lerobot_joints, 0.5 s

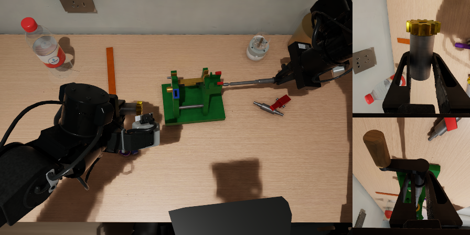R joints 6 118 -109 65 20 97, 394 -235 116, 13 36 -92, -99 1 -13, 12. L joints -37 86 -62 14 15 73, 323 143 191, 66 -27 -70, -70 11 -70, 25. Camera 100 56 683, 37 -4 -93, -12 -99 0
{"right_j1.pos": 6.3, "right_j2.pos": 117.5, "right_j3.pos": -109.3, "right_j4.pos": 65.0, "right_j5.pos": 19.9, "right_j6.pos": 96.5, "right_grip.pos": 12, "left_j1.pos": -36.9, "left_j2.pos": 86.0, "left_j3.pos": -62.5, "left_j4.pos": 14.2, "left_j5.pos": 15.5, "left_j6.pos": 73.3, "left_grip.pos": 27}

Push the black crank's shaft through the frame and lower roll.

{"right_j1.pos": 6.4, "right_j2.pos": 117.2, "right_j3.pos": -108.7, "right_j4.pos": 63.7, "right_j5.pos": 19.7, "right_j6.pos": 97.2, "right_grip.pos": 0, "left_j1.pos": -48.0, "left_j2.pos": 92.0, "left_j3.pos": -56.2, "left_j4.pos": -11.4, "left_j5.pos": 30.0, "left_j6.pos": 74.4, "left_grip.pos": 0}
